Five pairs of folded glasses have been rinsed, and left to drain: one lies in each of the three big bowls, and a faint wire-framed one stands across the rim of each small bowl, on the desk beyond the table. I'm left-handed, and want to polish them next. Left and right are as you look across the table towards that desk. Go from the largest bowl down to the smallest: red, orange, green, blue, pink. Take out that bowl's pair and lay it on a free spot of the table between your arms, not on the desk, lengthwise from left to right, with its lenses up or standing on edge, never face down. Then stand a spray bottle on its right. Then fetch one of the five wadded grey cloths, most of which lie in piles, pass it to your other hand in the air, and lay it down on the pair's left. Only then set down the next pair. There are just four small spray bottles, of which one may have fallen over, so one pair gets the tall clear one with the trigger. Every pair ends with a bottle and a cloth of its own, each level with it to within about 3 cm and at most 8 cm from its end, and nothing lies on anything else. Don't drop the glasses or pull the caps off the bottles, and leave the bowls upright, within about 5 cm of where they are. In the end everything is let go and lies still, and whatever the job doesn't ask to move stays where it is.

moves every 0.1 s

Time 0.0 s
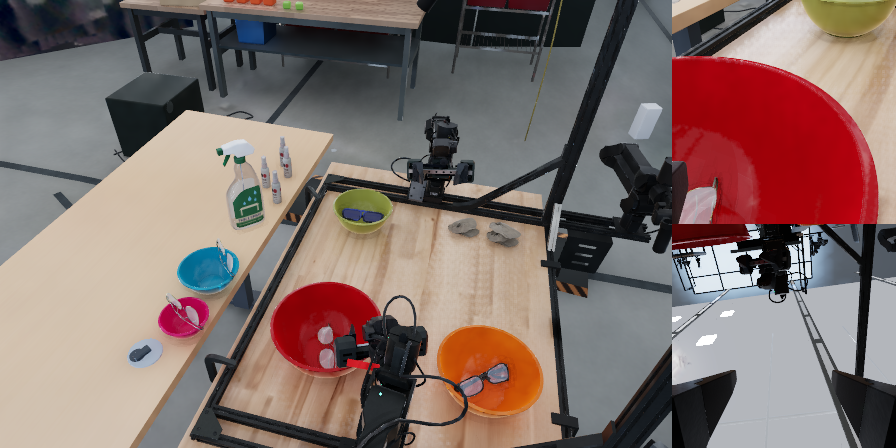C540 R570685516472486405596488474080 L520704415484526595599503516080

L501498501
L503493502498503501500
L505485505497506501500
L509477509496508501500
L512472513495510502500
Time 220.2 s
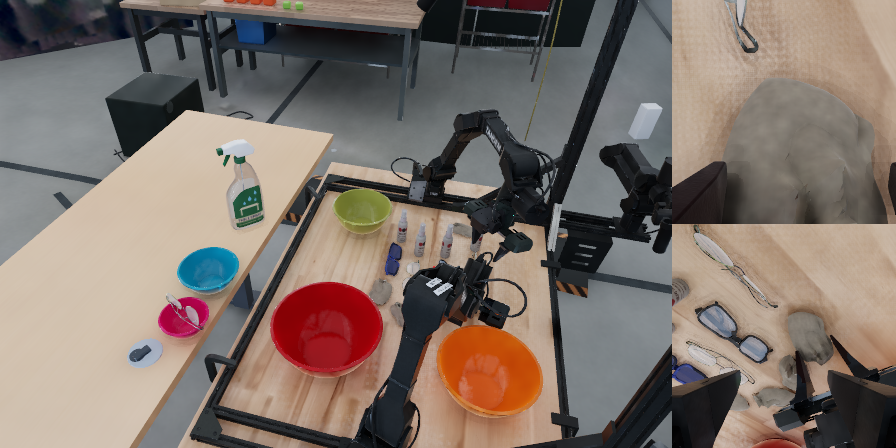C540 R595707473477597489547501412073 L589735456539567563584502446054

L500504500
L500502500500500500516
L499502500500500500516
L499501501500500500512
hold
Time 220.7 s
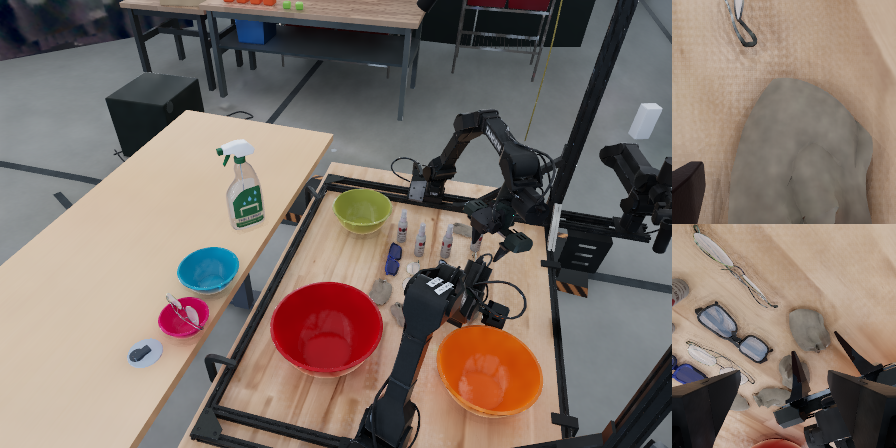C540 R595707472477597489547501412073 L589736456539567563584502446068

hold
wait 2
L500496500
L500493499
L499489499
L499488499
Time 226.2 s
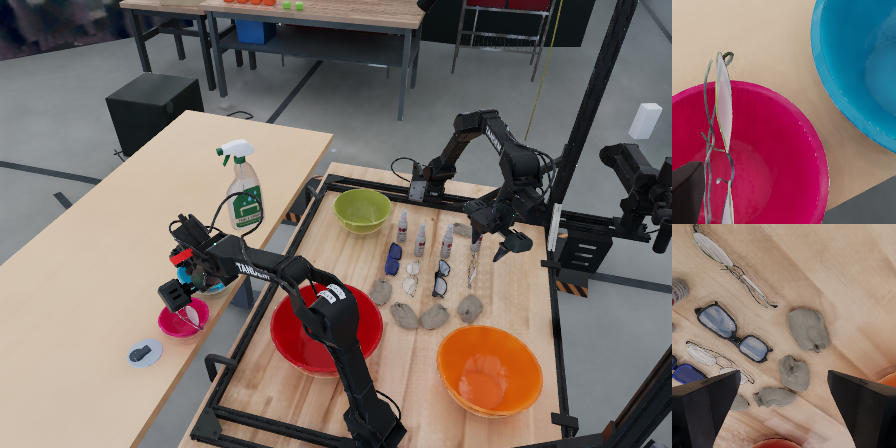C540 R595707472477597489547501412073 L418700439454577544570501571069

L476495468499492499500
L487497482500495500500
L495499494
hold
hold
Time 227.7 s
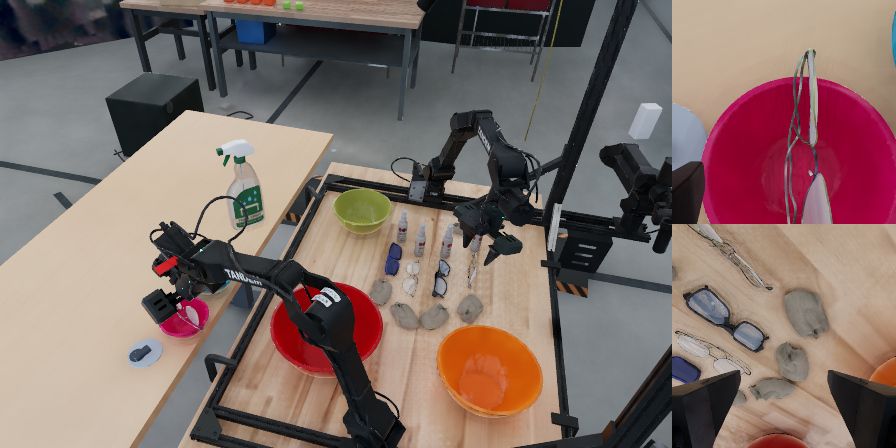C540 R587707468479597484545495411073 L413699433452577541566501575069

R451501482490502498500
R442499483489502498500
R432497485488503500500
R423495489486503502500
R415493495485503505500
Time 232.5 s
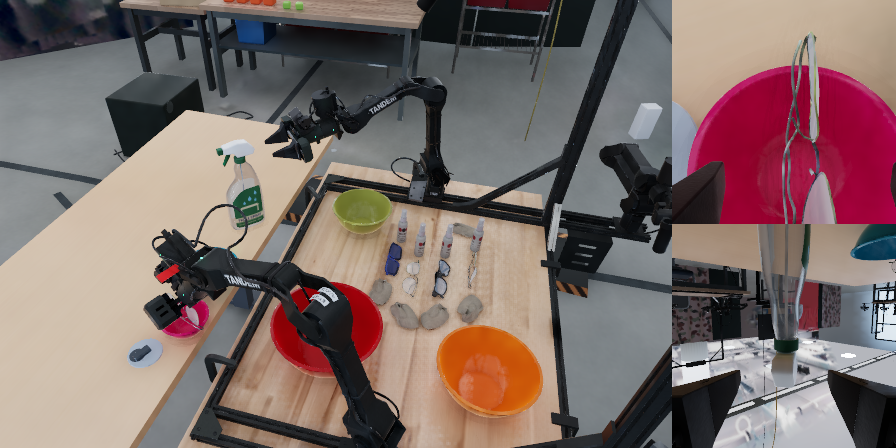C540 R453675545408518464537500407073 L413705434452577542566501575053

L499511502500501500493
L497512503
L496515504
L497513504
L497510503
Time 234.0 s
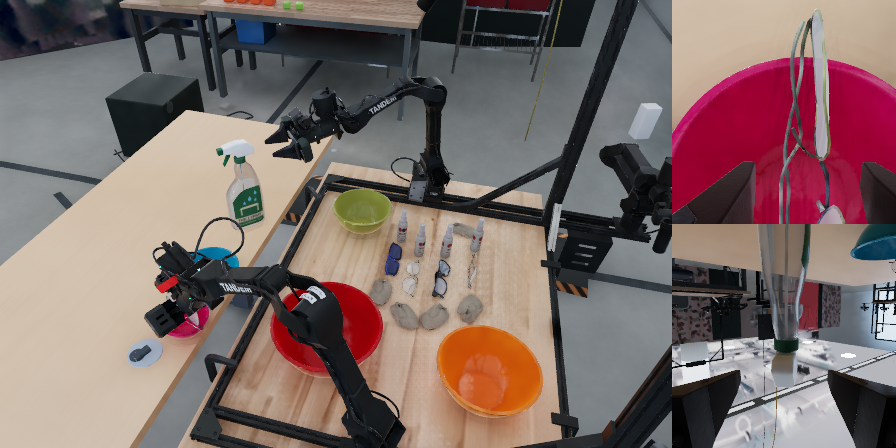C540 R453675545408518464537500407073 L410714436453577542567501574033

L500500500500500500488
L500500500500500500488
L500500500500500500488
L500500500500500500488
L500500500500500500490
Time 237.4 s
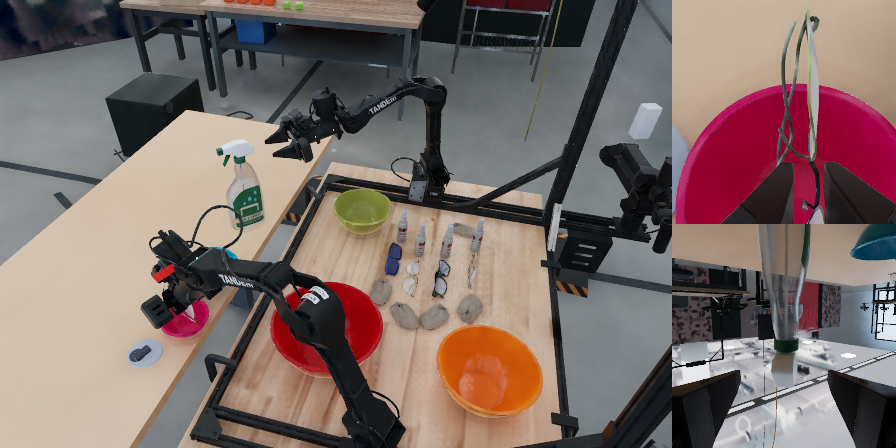C540 R453675545408518464537500407073 L410707436453578542567501574010

L508499515500503500500
L517496532501506501500
L528494547502508501500
L540492561503511501500
L551491570504513501500
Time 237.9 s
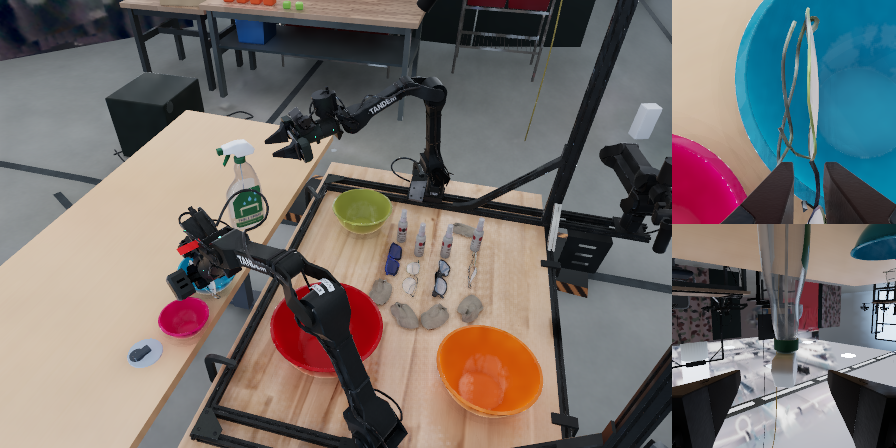C540 R453675545408518464537500407073 L423704457458576550576500565010

L565490576505515502500
L579489578505516501500
L592488578505517501500
L605487573506518500500
L616486566506519499500
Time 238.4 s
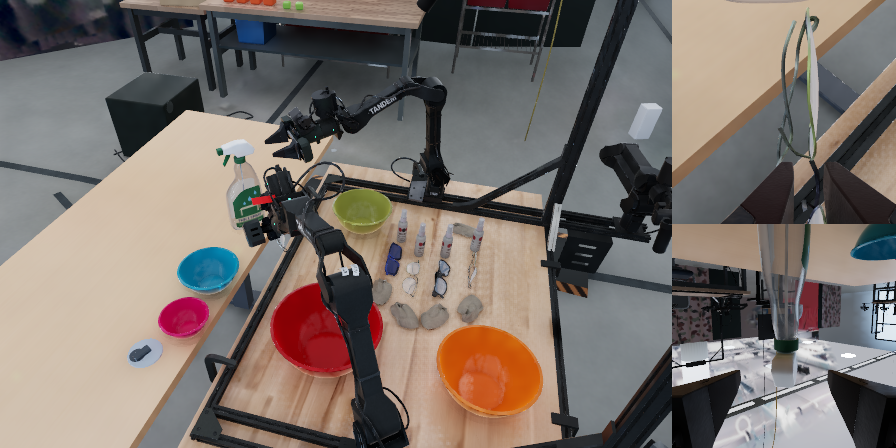C540 R453675545408518464537500407073 L468699495474570567592496540010

L625486556507519499500
L631485544507519498500
L633486531506519497500
L630486518505518497500
L625487507505517497500
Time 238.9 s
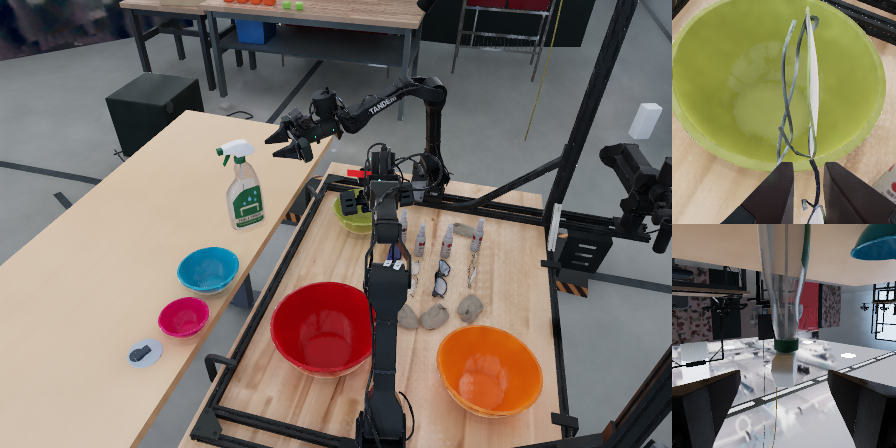C540 R453675545408518464537500407073 L533692511500563578599490507010

L617488497505515496500
L605489489504514496500
L589490485503512496500
L571492484503510497500
L550494486502507498500
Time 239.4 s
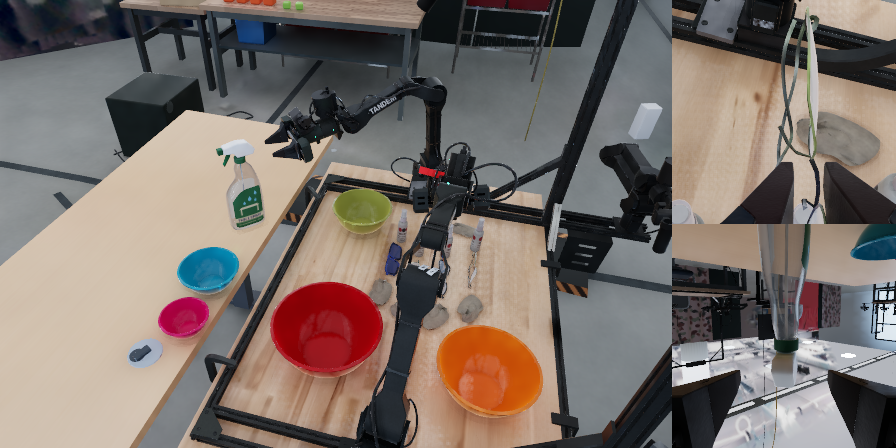C540 R453675545408518464537500407073 L580688505521557579598485485010

L529496492501504498500
L511498498
hold
hold
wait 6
L511513497498501501500
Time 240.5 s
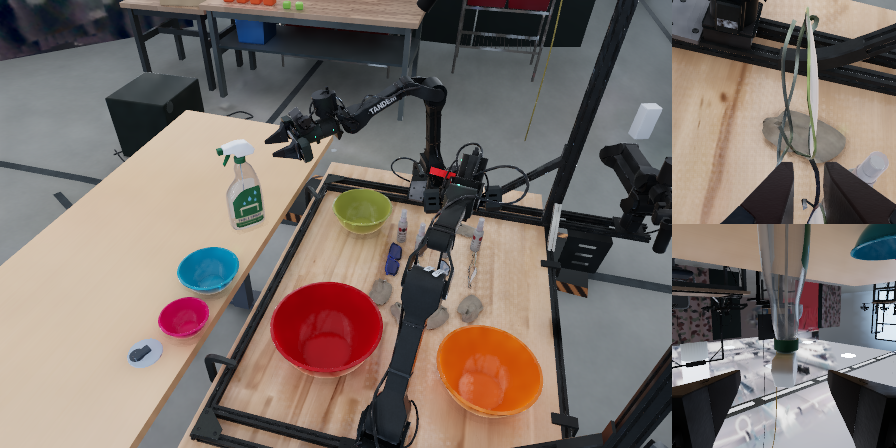C540 R453675545408518464537500407073 L585688504523557579597484483010

L539544489492505503500
L571581475486510506500
L584602460483512508500
L574598454484511509500
L547566464490507507500
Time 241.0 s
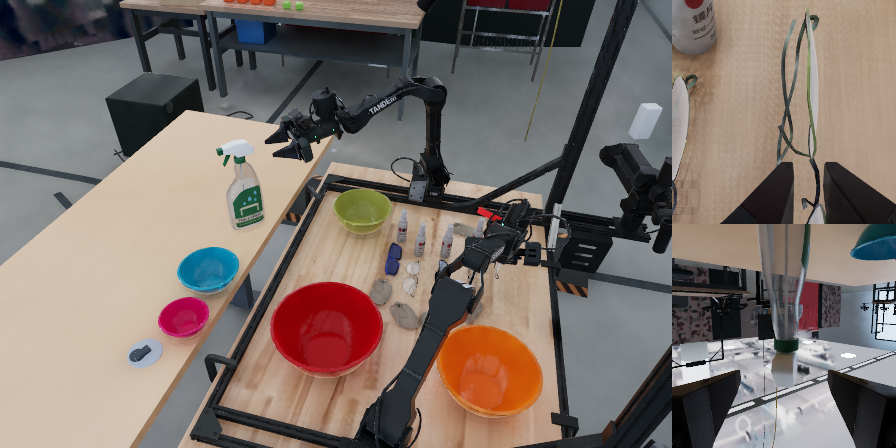C540 R453675545408518464537500407073 L616727487527576560595490470010

L519527484496503503500
L503504498
L499498502
hold
hold
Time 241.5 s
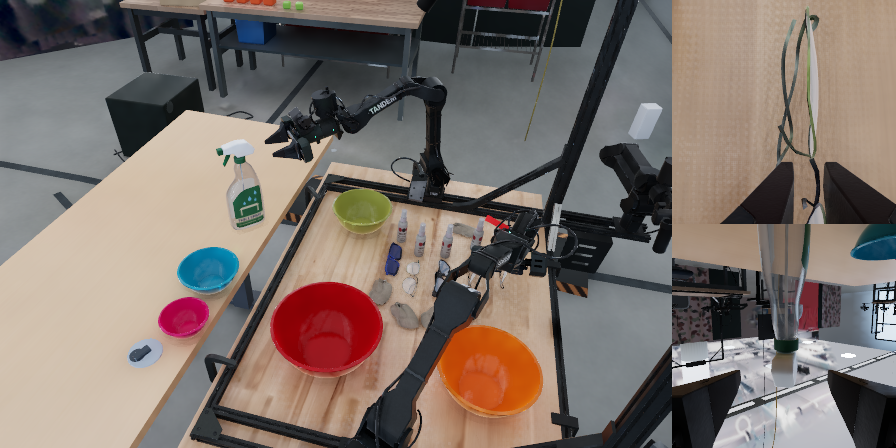C540 R453675545408518464537500407073 L618731485526577558595491470010

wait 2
L500506500
L500512500
L500516500
L500513500
L500510501
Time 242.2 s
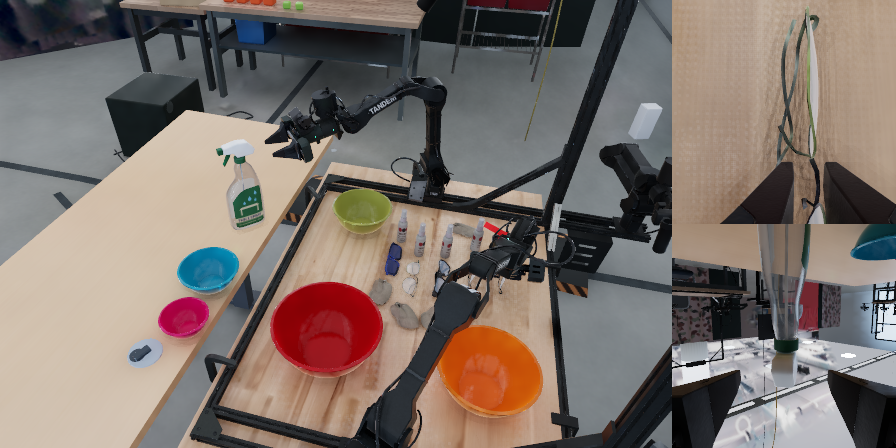C540 R453675545408518464537500407073 L618736485526577558595491470010

L500508501
L500508500
L500506500
L500503500500500500529
L500501500500500500529
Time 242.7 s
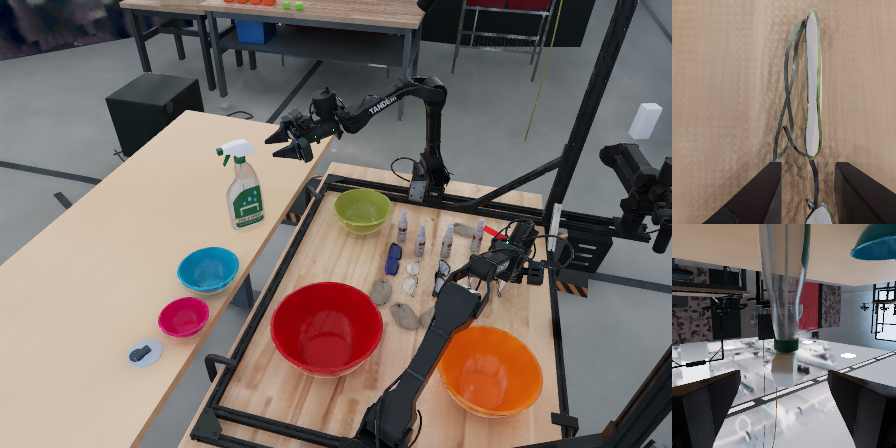C540 R453675545408518464537500407073 L618739484526577558595491470026

L500500500500500500521
hold
hold
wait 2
L499498498
L498495496
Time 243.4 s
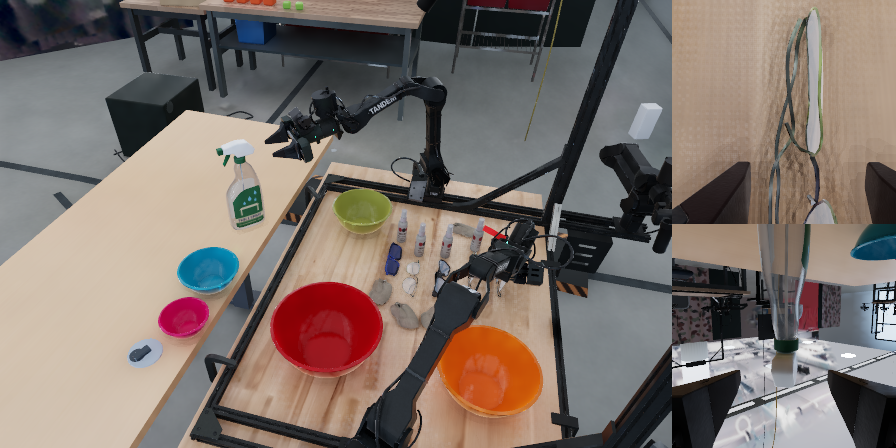C540 R453675545408518464537500407073 L618738484526577558595491470038

L498491493500500500540
L497489492500500500540
L496488492500500500530
L496488492500500500511
L495489492
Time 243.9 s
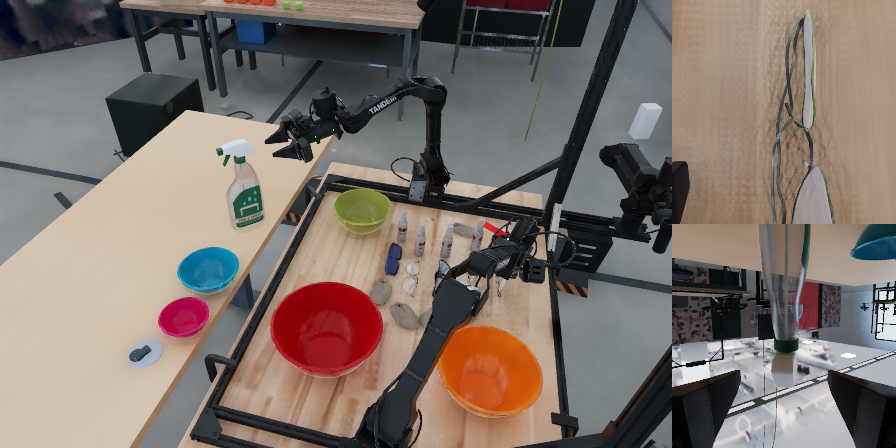C540 R453675545408518464537500407073 L616732480527577558595490469079

L497488492
L496488492
L498493496
L499498498
hold
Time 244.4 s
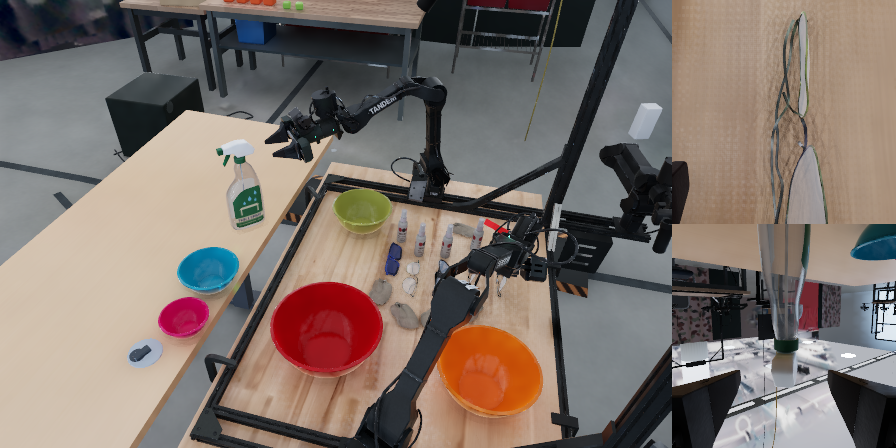C540 R453675545408518464537500407073 L615728478527577558595490469079

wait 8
L500499497501499501500
L501495488503497502500
L500490477506493503500
L498486467509490503500
L493484459511488503500
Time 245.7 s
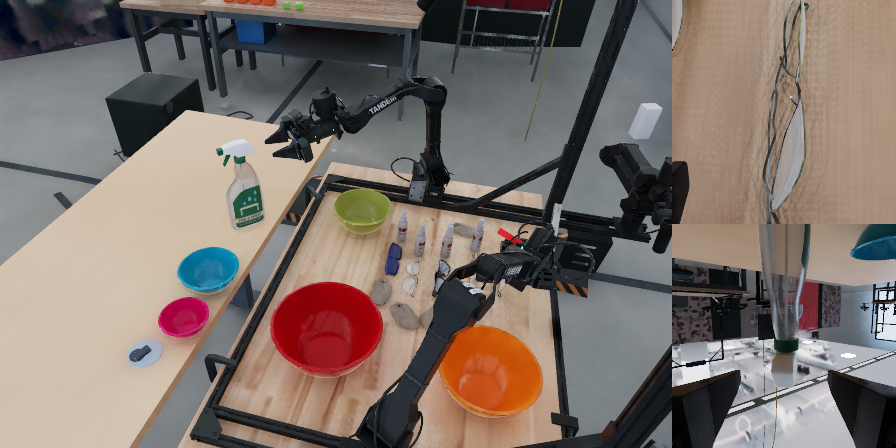C540 R453675545408518464537500407073 L615724468517571568598498478079

L489482455512488502500
L485481456513489501500
L483483460513490500500
L484487468511492499500
L489492480507495499500
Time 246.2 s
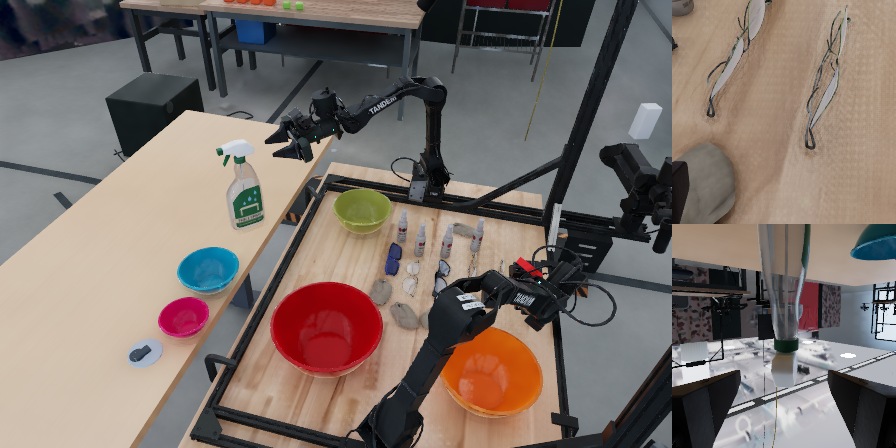C540 R453675545408518464537500407073 L608715449504555583600501494079

L495497492502498500500
L499499499
hold
hold
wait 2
R495502498
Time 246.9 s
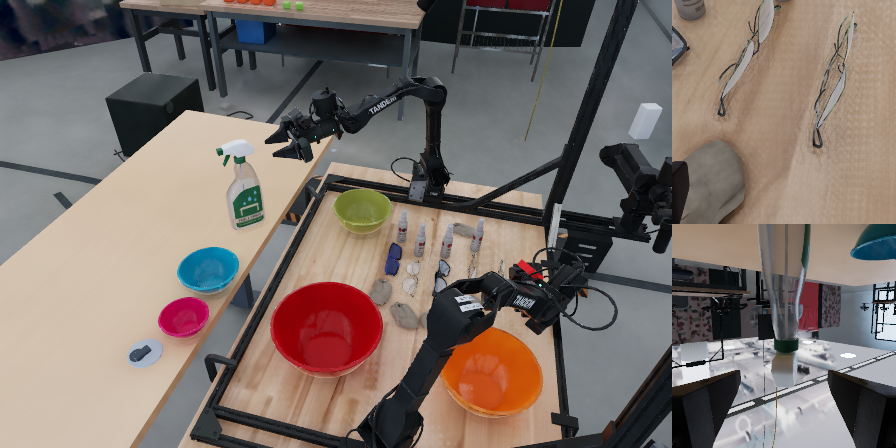C540 R453675545408518464537500407073 L608714448503554584600502495079

R489502495
R486502495500499500500
R486500494
R489500495
R488502495500499500500
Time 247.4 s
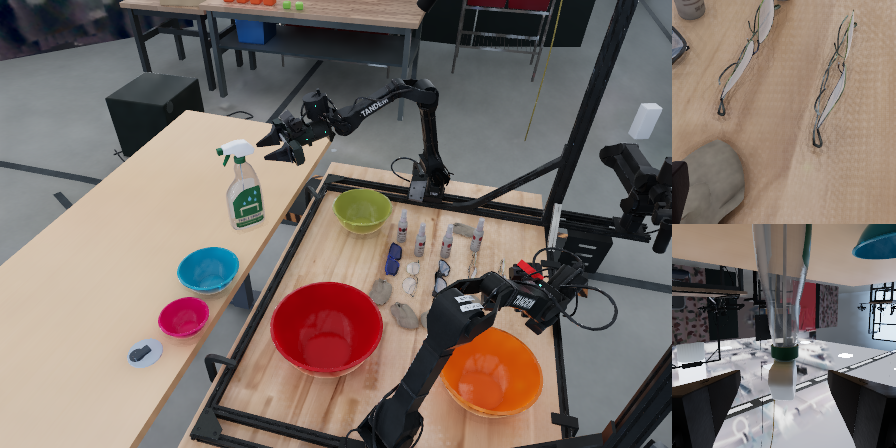C540 R447676542409518462538500408073 L608714448503554584600502495079

R487502494
R486501494500499501500
R487501494
R489501495500499500500
R488501495
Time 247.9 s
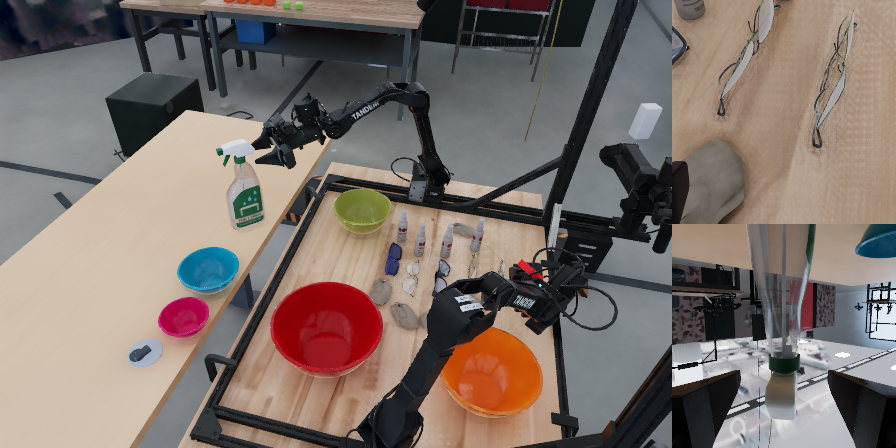C540 R441677540410517461540500408073 L608714448503554584600502495079

R487502494500498500500
R487503494
R488502494
R489500495500499500500
R493500497
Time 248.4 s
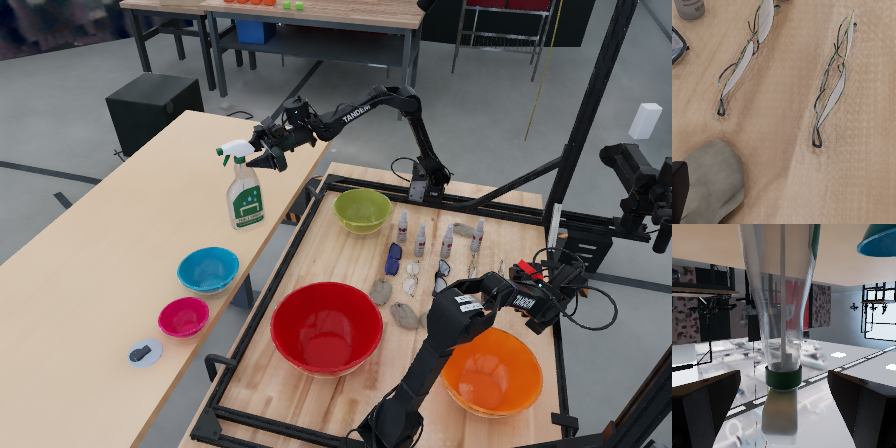C540 R435678537411517459542500409073 L608714448503554584600502495079

R494501497
R493501496
R494500499
R496500499
R496500498
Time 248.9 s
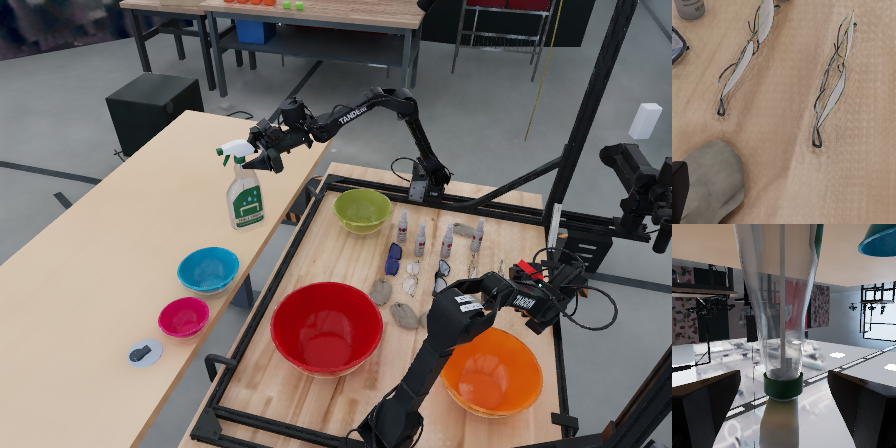C540 R432678536411517458542500409073 L608714448503554584600502495079

R497499499500500501460
R499499500500500501460
R500501500500500500460
R500501500500500500460
R500500500500500500468
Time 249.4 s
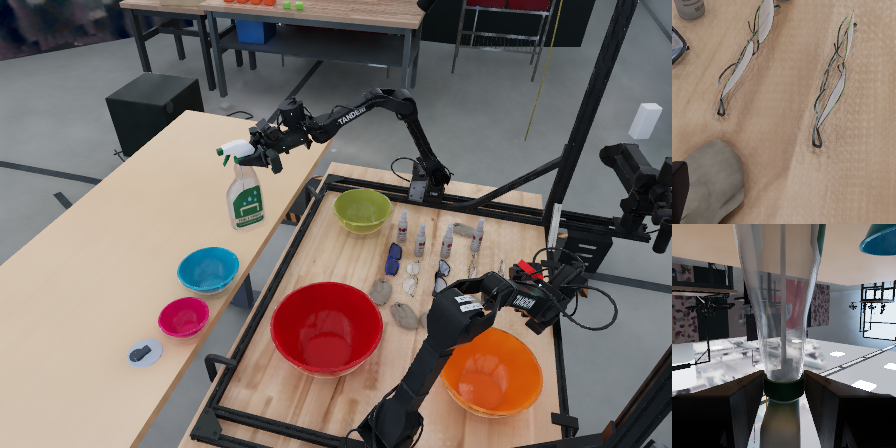C540 R432678535411517458542500409032 L608714448503554584600502495079

R500501500500500500468
R500501500500500500468
R500497500
R500495500
R500489500
R500485500
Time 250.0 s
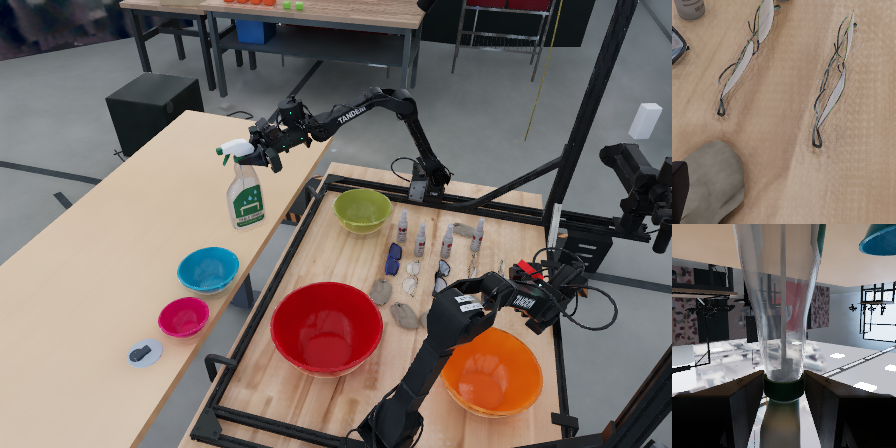C540 R432677535411518458542500409032 L608714448503554584600502495079

R501481500
R501481501
R500488500
R500494500
R500498500
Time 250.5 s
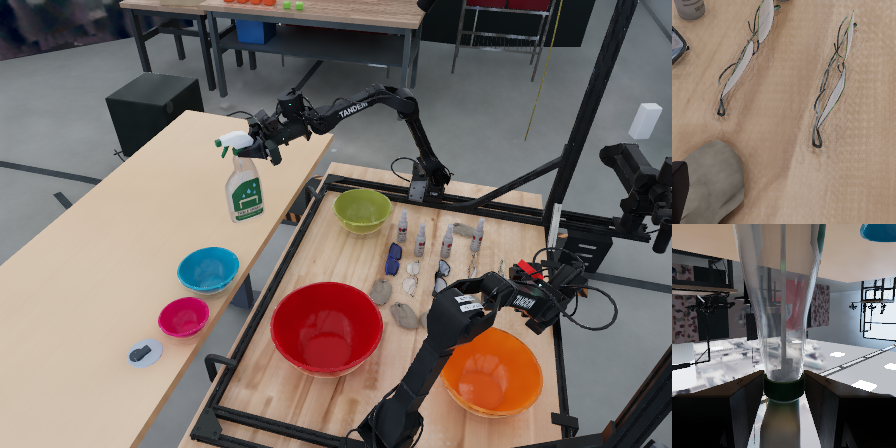C540 R432671535411517458542500409032 L608714448503554584600502495079

R500498500
R500498500
R500498500
R500498500
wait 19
R502499497
R507498488500498500490
R514495476500496499490
R523494463500494499490
R532492452500493500490
R542491443500491500490
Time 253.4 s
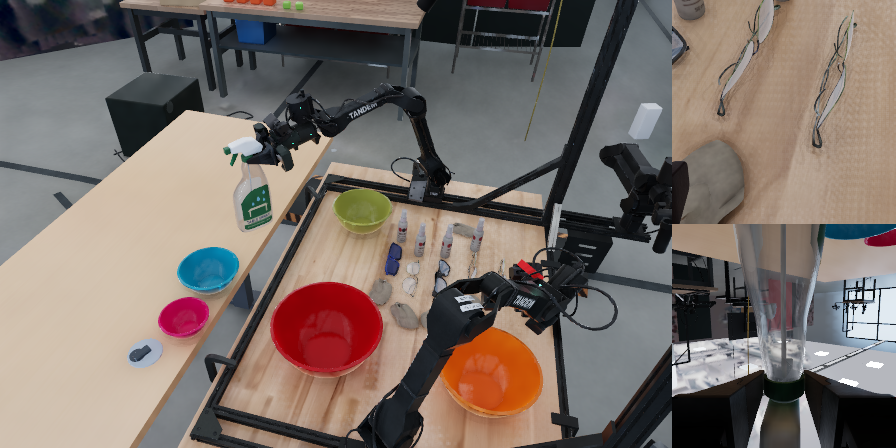C540 R442668518415517450551500414032 L608714448503554584600502495079

R552489438500489499490
R562488435500487499490
R572488434500486499490
R582489435500485500490
R592490439501483500490
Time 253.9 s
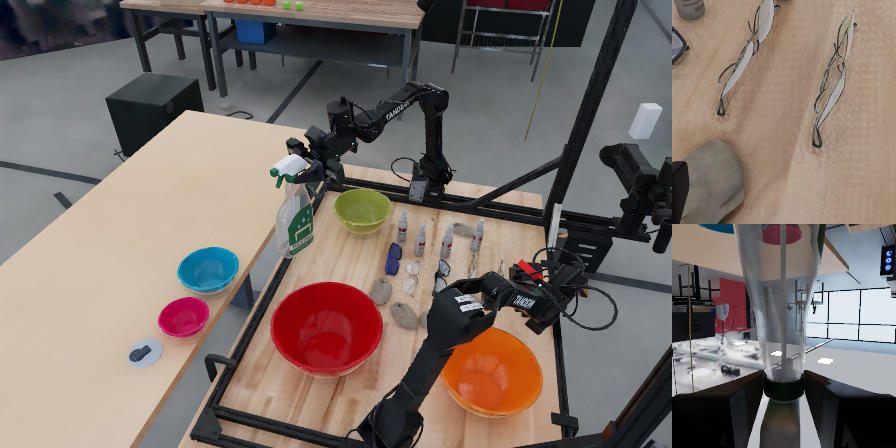C540 R477662485430518431570500428032 L608714448503554584600502495079

R600491446501482499490
R606492456500482499490
R611494465500481499490
R614496475500481500490
R614497488500480500490
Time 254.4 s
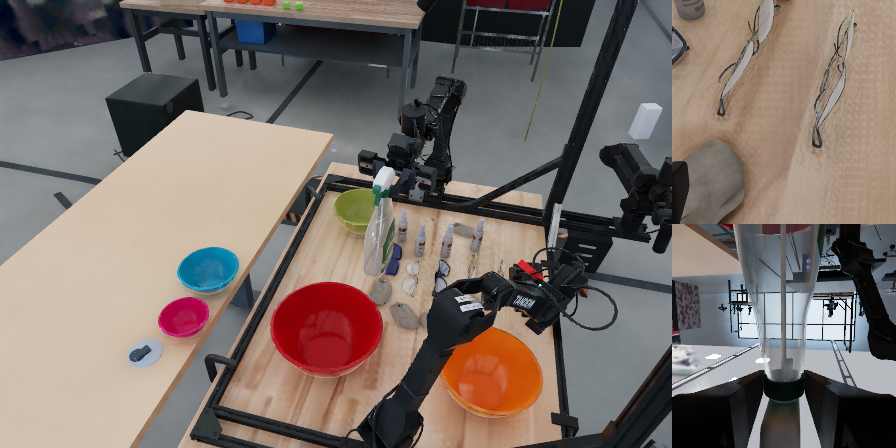C540 R531657466456518412589501455032 L608714448503554584600502495079

R612499500500480500490
R608502510501480499490
R602505520501480500490
R594506529500480500490
R586508535500480500490
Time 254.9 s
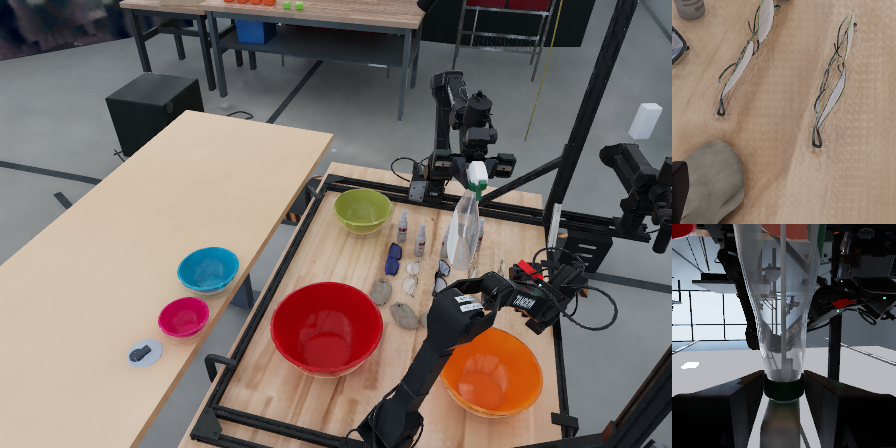C540 R583658473489518402599501489032 L608714448503554584600502495079

R578509540500481500490
R569512544501482500490
R560513546501482500490
R551514546500483500490
R542514544500484500490
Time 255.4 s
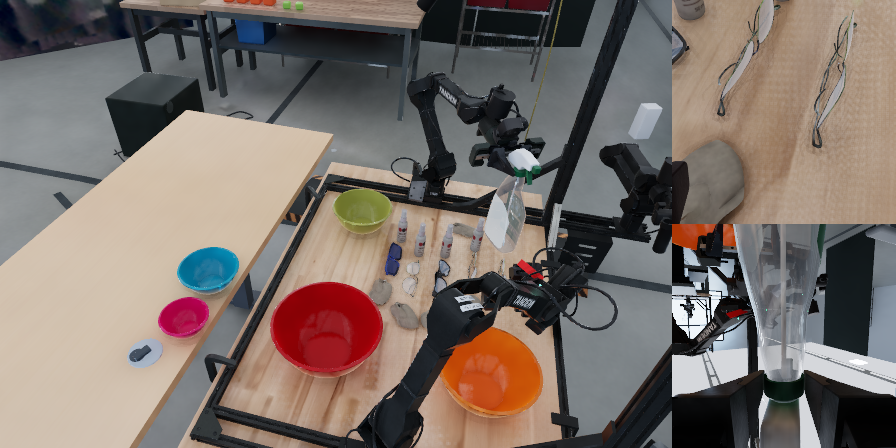C540 R615663495520518404598501521032 L608714448503554584600502495079

R536514541500485499490
R529513538500487500490
R523513535500488500490
R518511530500490500490
R514511524500492500490
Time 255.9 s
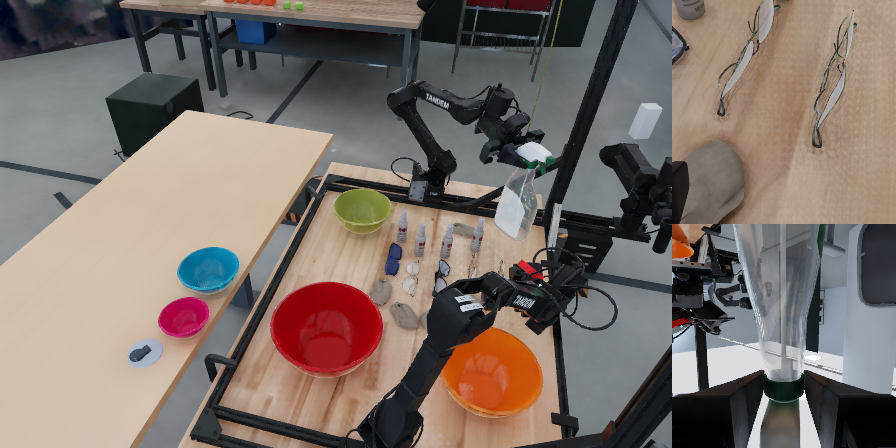C540 R628669512540517410591501541032 L608714448503554584600502495079

R510508520500493500490
R507506514500495500490
R504504508
R502503503
hold
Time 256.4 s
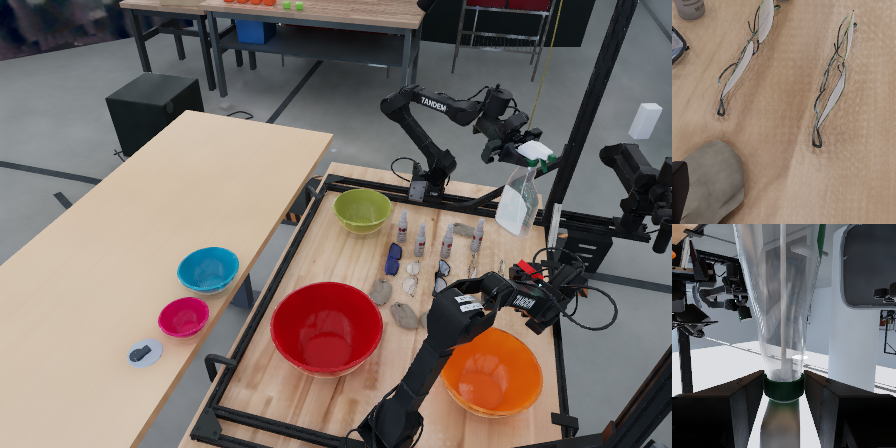C540 R630671517545517412589501546032 L608714448503554584600502495079

hold
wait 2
R500506500
R500512500
R500515500
R500515500
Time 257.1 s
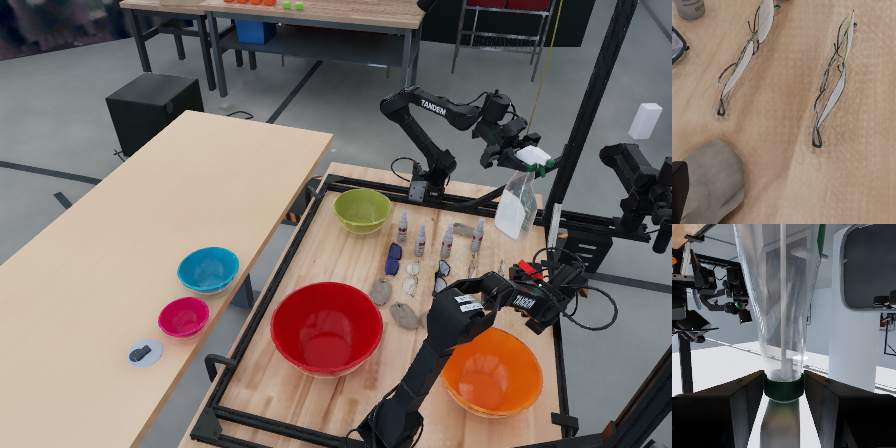C540 R630676517545517412589501546032 L608714448503554584600502495079

R500515500
R500512500
R500511500
R500513500
R500515500
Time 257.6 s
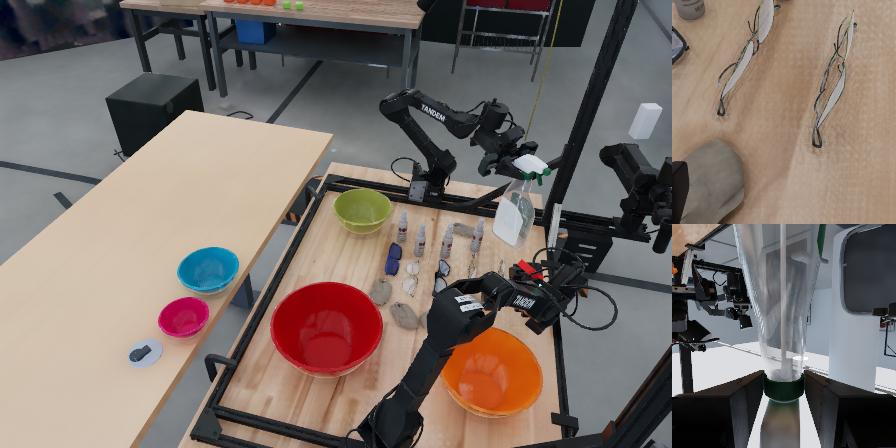C540 R630682517545517412589501546032 L608714448503554584600502495079

R500515500
R500516500
R500512500
R500509500
R501508500
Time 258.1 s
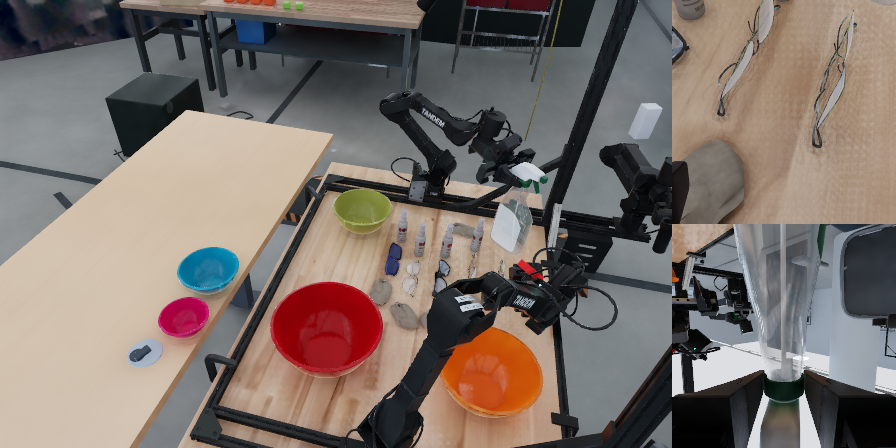C540 R630688517545517412589501546032 L608714448503554584600502495079

R500508500
R500505500
R500502500500499500538
R500501500500499500538
R500501500501500500534
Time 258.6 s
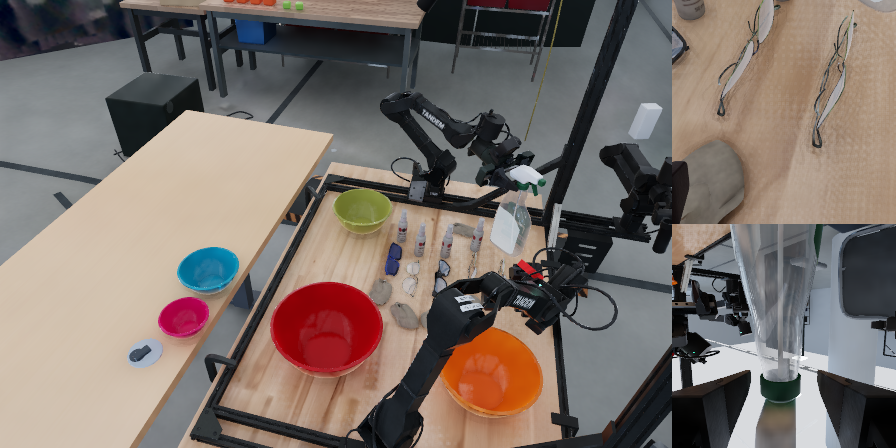C540 R630689517546517413589501546061 L608714448503554584600502495079

R501501501501500500514
hold
hold
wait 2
R498500503
R497499506
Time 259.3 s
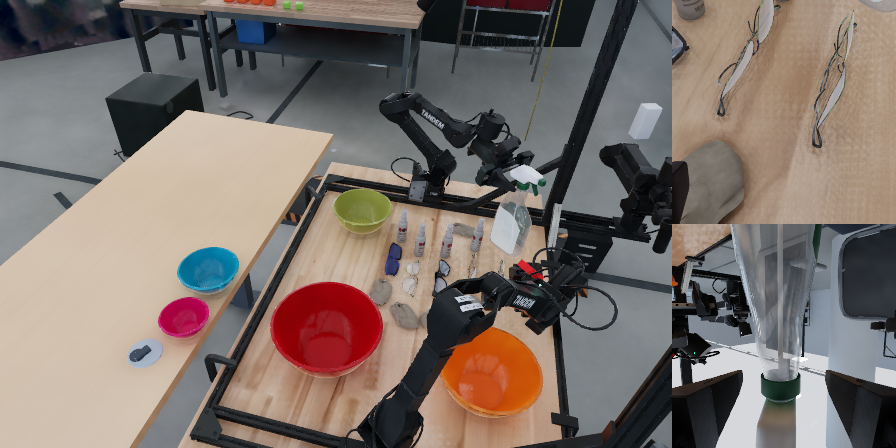C540 R630690518546518413589501547069 L608714448503554584600502495079

R494498510
R493499512
R493498513
R494499512500500501500
R494499511
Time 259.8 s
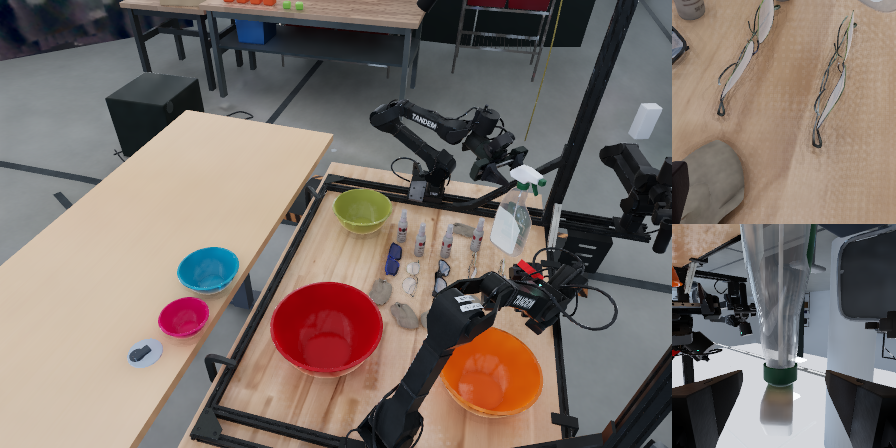C540 R627689524546518413588502547069 L608714448503554584600502495079

R494498509
R496498507
R497497507501500500510
R496497507501500500510
R496497506500500500506
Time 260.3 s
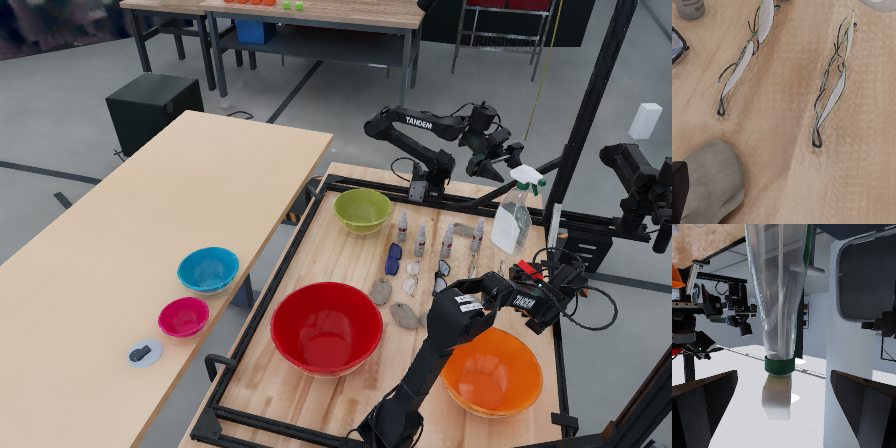C540 R625688528546519413588502547078 L608714448503554584600502495079

R497497506
R497497505
R497497505
R497498504
R498498504
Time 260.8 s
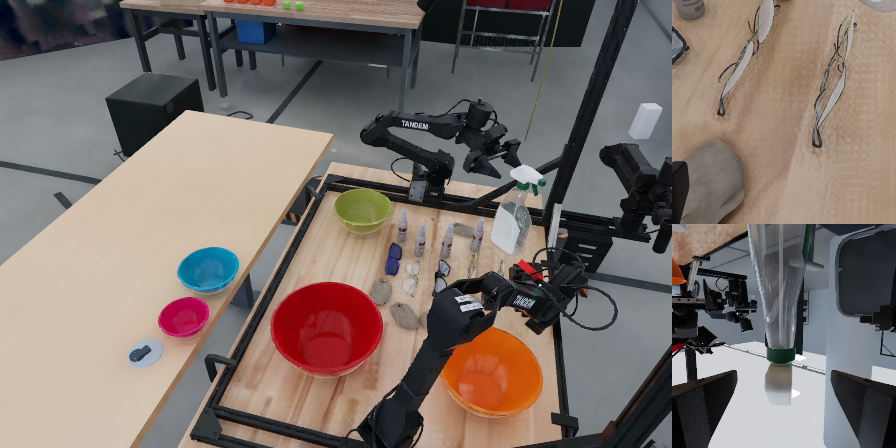C540 R624687530546517413588501547078 L608714448503554584600502495079

R497498504
R498497505
R497497504
R497498504
R498498504
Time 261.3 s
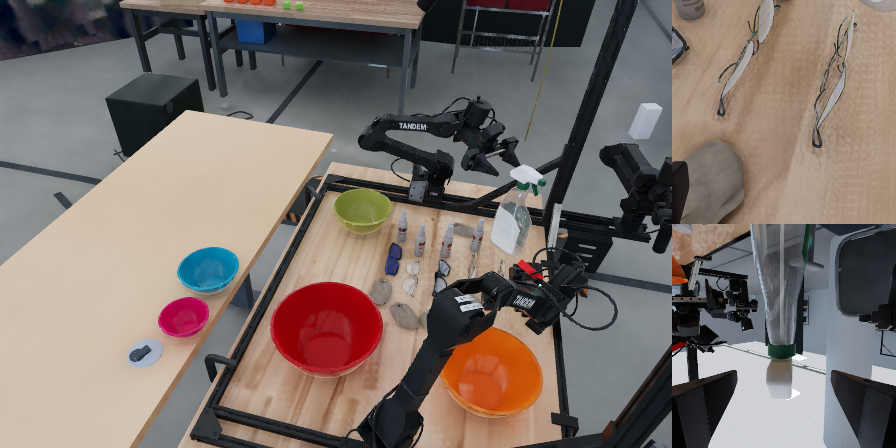C540 R622686532546517413588501547078 L608714448503554584600502495079

R498498504
R497497504
R498498503
R499498502
hold
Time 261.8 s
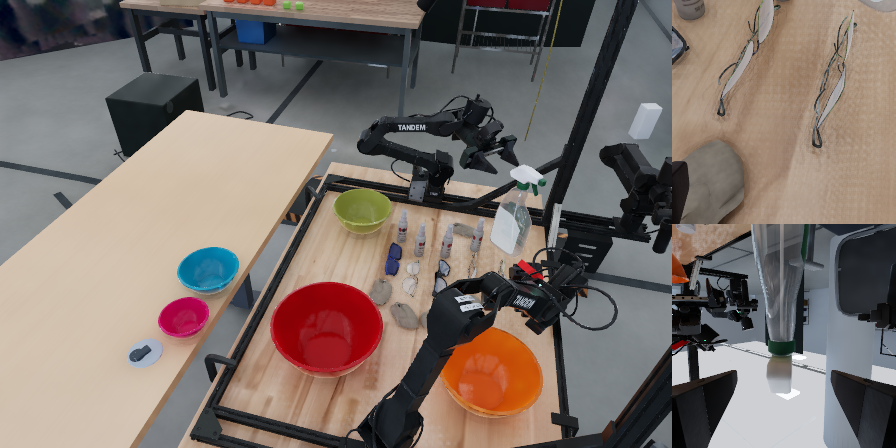C540 R622685534546517413588501547078 L608714448503554584600502495079

hold
hold
hold
R499500499500501502500
R499503497500501506500
R497507495501500510500
